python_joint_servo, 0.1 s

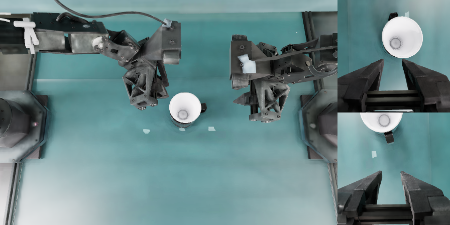R joints -9 -18 36 4 49 -9, 44 -143 169, 3 41 -91, 100 -6 1, 25. L joints 15 3 21 -27 39 28, 62 18 153, -14 -54 -83, -98 -2 19, 25. Camera -139 4 690, 26 1 -97, 0 -100 -1
right.servo_j([-0.162, -0.320, 0.630, 0.078, 0.852, -0.152])
right.gripper.move(0.025)
left.servo_j([0.269, 0.046, 0.359, -0.469, 0.684, 0.489])
left.gripper.move(0.025)

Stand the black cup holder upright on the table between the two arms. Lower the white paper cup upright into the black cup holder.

right.gripper.move(0.026)
left.servo_j([0.282, -0.110, 0.443, -0.428, 0.755, 0.428])
left.gripper.move(0.026)
